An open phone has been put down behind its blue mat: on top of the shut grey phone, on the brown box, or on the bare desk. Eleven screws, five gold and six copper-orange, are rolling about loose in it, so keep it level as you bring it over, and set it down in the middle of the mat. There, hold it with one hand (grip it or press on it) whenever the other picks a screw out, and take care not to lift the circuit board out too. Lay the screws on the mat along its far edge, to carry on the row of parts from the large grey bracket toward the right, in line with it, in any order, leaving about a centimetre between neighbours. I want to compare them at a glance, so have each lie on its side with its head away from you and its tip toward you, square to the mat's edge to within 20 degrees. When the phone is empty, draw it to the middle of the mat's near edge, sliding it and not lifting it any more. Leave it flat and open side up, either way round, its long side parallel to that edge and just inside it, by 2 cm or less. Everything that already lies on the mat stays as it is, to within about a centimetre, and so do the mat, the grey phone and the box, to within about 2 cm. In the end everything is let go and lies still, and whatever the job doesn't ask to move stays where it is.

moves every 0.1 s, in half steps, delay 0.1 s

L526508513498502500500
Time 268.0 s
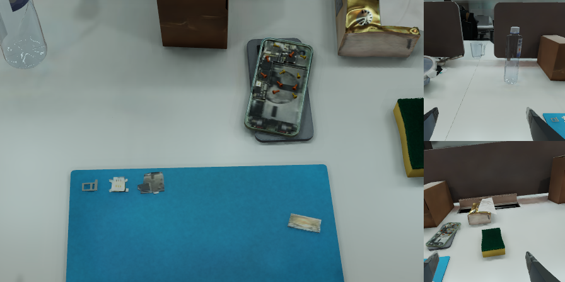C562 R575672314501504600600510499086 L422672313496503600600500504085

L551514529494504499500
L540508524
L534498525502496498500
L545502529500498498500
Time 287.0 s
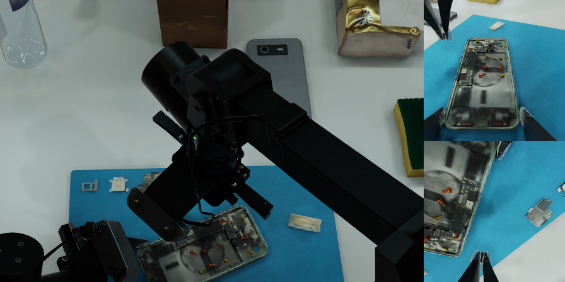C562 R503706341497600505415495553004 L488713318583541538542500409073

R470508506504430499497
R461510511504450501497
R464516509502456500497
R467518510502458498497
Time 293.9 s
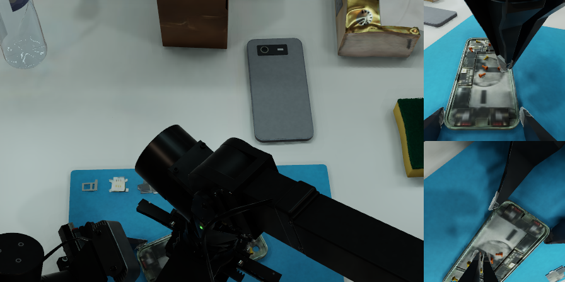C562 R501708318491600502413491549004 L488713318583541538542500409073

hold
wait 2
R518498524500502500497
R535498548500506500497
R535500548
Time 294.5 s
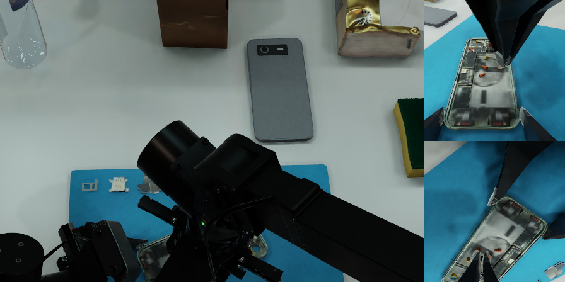C562 R503707322490599503415490551004 L488713318583541538542500409073

R538506546498504498497
R539508549498504498497
R548506558498506498497
R549506561498506498497
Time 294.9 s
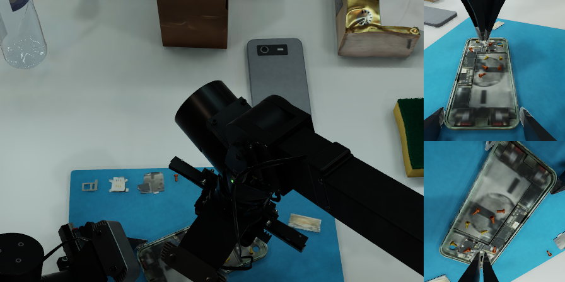C562 R511707332490599504418490556004 L488713318583541538542500409073

R546506558498504498497
R529508536
R514508513492546500497
R500508498487592504497
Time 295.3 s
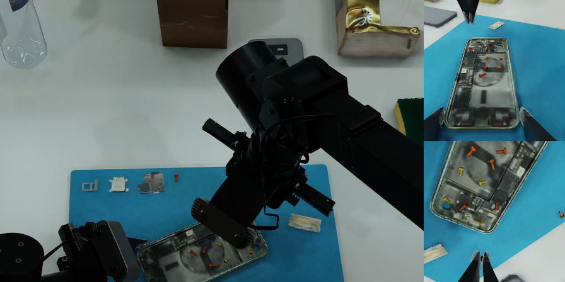C562 R517707340491600504423491564004 L488713318583541538542500409073

R500506498485624505497
R498506498485632505497
R498506498484634507497
R498506498484634507497
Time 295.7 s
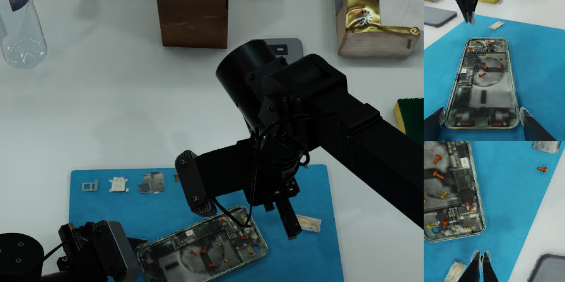C562 R517707340491600504490496599004 L488713318583541538542500409073

R498506498484636507497
R498506498484636507497
R498506500484636507497
R500506500485634505497
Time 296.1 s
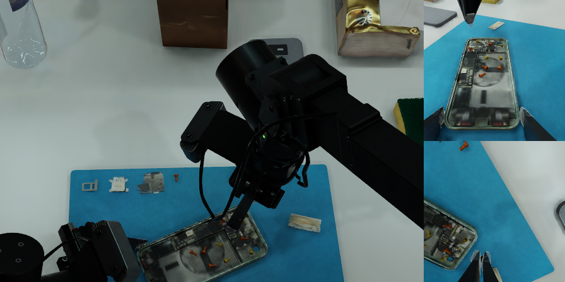C562 R517707340491600503567503574004 L488713318583541538542500409073

R474506507489602504497
R448506514494572501497
R432506515496552497497
R432506515497548495497
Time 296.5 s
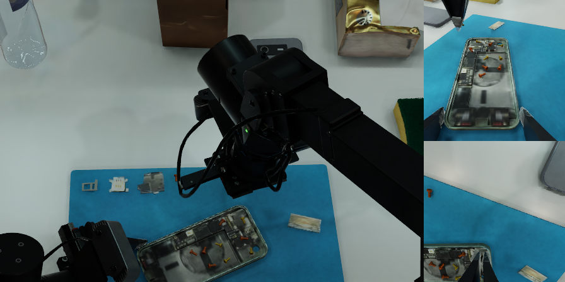C562 R508707342491600504595507531004 L488713318583541538542500409073

R439510519499546496497
R445516522499546496497
R463524521499530496497
R482532519499516496497
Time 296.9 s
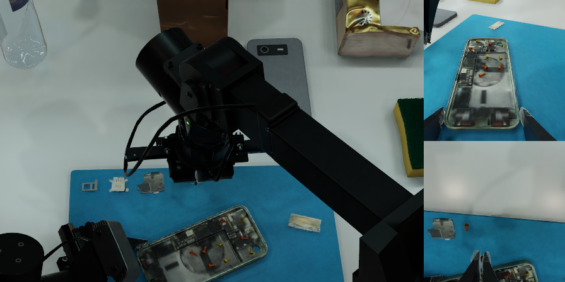C562 R497708346494600505600506507004 L488713318583541538542500409073

R498530520499506496497
R502526521
R506520513
R505518507
